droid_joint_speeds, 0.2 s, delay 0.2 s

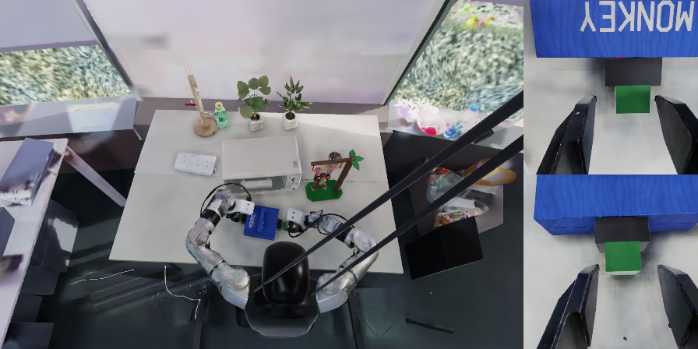R joints -75 -58 81 -4 57 22 28, 281 -32 29, 11 67 -73, 99 -16 0, 40. L joints -80 64 -79 20 -20 10 -71, 307 170 36, -3 -24 -97, -99 13 -1, 40. Camera -84 47 1137, 47 3 -88, 5 -100 -1

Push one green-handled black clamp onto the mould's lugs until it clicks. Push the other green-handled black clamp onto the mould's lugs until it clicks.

[-0.07, -0.57, -0.06, -0.10, 0.00, -0.16, 0.46, 0.51, -0.20, 0.24, 0.08, 0.20, -0.02, -0.29, -0.42, 0.51]
